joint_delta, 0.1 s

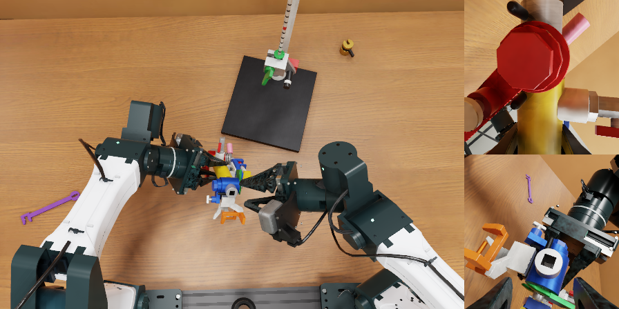R joints 31 60 36 -9 -46 -75, 196 6 227, 14 92 -37, 67 19 72, 45. L joints -11 87 53 -40 55 -65, 262 59 162, 1 -84 -54, 71 -37 59, 28. Camera 34 43 928, 32 -1 -95, -3 -100 0

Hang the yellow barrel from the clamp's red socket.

R502496502505497498499 L500500500500500500472
